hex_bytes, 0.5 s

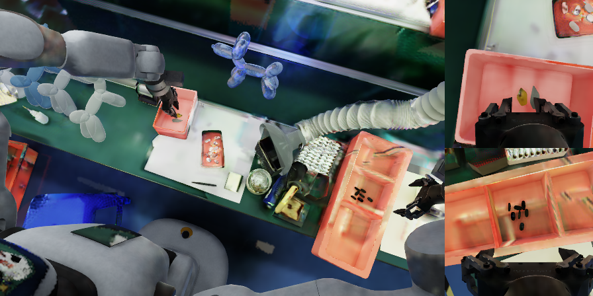R 543 816 124, -8 99 7, 63 0 77, 100. L -177 932 475, 14 99 -2, -10 -1 -99, 36. Camera 966, 0 94 33, 100 0 0

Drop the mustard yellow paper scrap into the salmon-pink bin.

8008008008008008000048327F5697800800800A3C
